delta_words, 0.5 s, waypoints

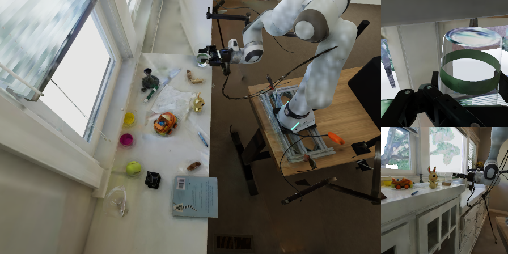R 56 830 863, -98 -13 -14, 15 -4 -99, 72. Camera 914, 0 89 45, 100 0 0

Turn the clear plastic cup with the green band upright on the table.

R down 18 away 9 tipaway 2 cw 2 tipleft 6 close 1
